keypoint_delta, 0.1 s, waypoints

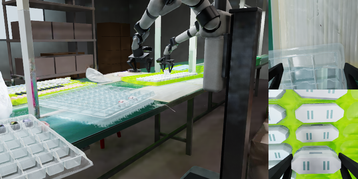R 264 245 1930, 0 100 -1, -67 1 74, 64. L 41 162 1326, 20 94 28, 80 0 -61, 89. Camera 304, 0 20 98, 100 1 0

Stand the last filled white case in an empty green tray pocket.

R502499502469501531525500471 L499500500504501497499500505
